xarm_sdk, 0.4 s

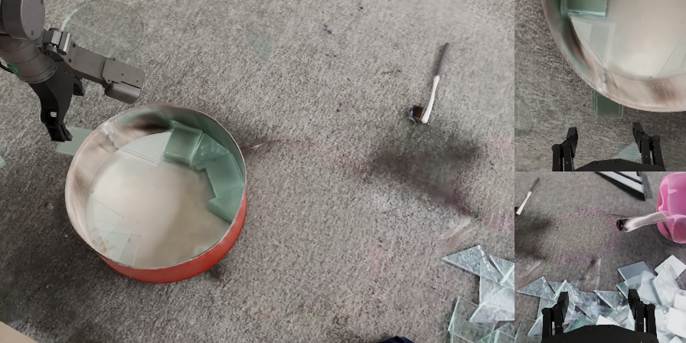R 476 -321 147, 79 23 -56, 27 -96 -2, 72. L 391 459 115, 8 5 -100, -94 -34 -9, 69. Camera 135 10 826, 38 20 -90, 46 -89 0
right.set_servo_cartesian([475.7, -321.3, 147.0, -178.5, -55.7, 14.2])
right.set_gripper_position(850)
left.set_servo_cartesian([390.8, 458.8, 114.5, -174.8, 0.9, -70.0])
left.set_gripper_position(812)

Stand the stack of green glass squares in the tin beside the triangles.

left.set_servo_cartesian([386.5, 481.2, 61.5, -179.7, 0.5, -74.8])
left.set_gripper_position(844)
